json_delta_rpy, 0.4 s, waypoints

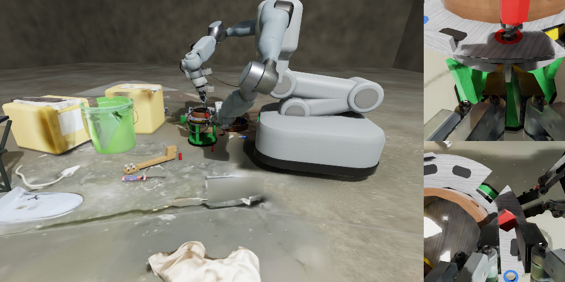R 354 12 242, -25 -7 -97, -22 98 -1, 15. L 351 19 157, 51 -74 -43, -83 -56 -3, 7. Camera 43 1275 603, 20 -89 -40, -98 -22 0

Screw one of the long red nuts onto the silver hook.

{"right": {"position": {"x": 1.7, "y": 0.9, "z": -3.3}, "grip": 0.00}, "left": {"position": {"x": -1.1, "y": 1.9, "z": -3.3}, "rotation": {"roll": 0.4, "pitch": 0.2, "yaw": 0.1}, "grip": 0.00}}
